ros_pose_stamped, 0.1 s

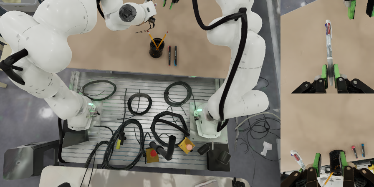R 593 -103 131, -44 16 -88, -34 -94 0, 32. L 512 14 121, 56 -25 -79, -41 -91 0, 10. Camera -161 21 983, 24 1 -97, 5 -100 0
right_pose: {position: {x: 0.5929, y: -0.1027, z: 0.1314}, orientation: {x: -0.955, y: 0.167, z: 0.240, w: 0.043}}
right_gripper: {position: 0.0323}
left_pose: {position: {x: 0.5115, y: 0.0137, z: 0.1210}, orientation: {x: 0.925, y: -0.197, z: 0.318, w: 0.066}}
left_gripper: {position: 0.0100}

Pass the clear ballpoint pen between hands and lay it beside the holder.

right_pose: {position: {x: 0.5895, y: -0.1615, z: 0.1204}, orientation: {x: -0.962, y: 0.120, z: 0.242, w: 0.030}}
left_pose: {position: {x: 0.4771, y: 0.0598, z: 0.1308}, orientation: {x: 0.928, y: -0.180, z: 0.319, w: 0.060}}
left_gripper: {position: 0.0002}
